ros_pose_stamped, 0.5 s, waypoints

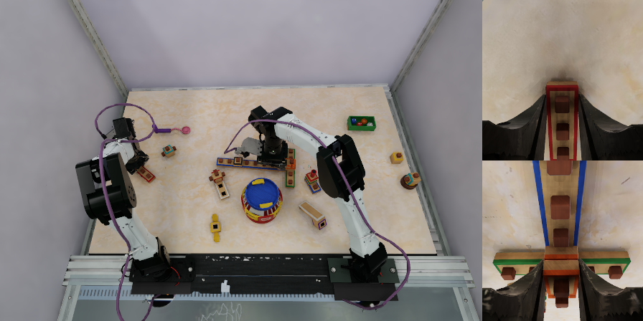R 359 -81 37, -1 0 -100, 100 -10 -1, 31. L 362 451 20, 31 39 -87, 78 -63 -1, 31. Camera -157 25 959, 50 4 -87, 1 -100 -4
right_pose: {position: {x: 0.3594, y: -0.0809, z: 0.0366}, orientation: {x: -0.740, y: -0.672, z: 0.004, w: 0.001}}
right_gripper: {position: 0.0313}
left_pose: {position: {x: 0.3622, y: 0.4510, z: 0.0199}, orientation: {x: -0.873, y: -0.414, z: -0.231, w: 0.113}}
left_gripper: {position: 0.0310}

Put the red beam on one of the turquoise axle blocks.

right_gripper: {position: 0.0448}
left_gripper: {position: 0.0172}
